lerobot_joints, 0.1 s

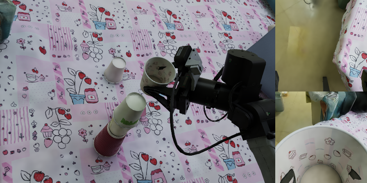R joints -11 56 70 -47 -38 -29, 285 -180 364, 76 48 -43, 57 -81 11, 62. L joints 14 76 98 -84 6 10, 269 277 322, 46 1 -89, 3 -100 0, 98. Camera 76 199 846, 32 -53 -79, -50 -80 33
{"right_j1.pos": -10.7, "right_j2.pos": 56.4, "right_j3.pos": 70.3, "right_j4.pos": -46.9, "right_j5.pos": -38.0, "right_j6.pos": -28.8, "right_grip.pos": 63, "left_j1.pos": 13.8, "left_j2.pos": 76.0, "left_j3.pos": 97.6, "left_j4.pos": -84.5, "left_j5.pos": 5.8, "left_j6.pos": 10.4, "left_grip.pos": 100}

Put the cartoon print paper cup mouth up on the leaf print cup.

{"right_j1.pos": -9.0, "right_j2.pos": 55.3, "right_j3.pos": 64.1, "right_j4.pos": -41.4, "right_j5.pos": -41.8, "right_j6.pos": -25.1, "right_grip.pos": 62, "left_j1.pos": 13.8, "left_j2.pos": 76.0, "left_j3.pos": 97.6, "left_j4.pos": -84.5, "left_j5.pos": 5.8, "left_j6.pos": 10.4, "left_grip.pos": 100}
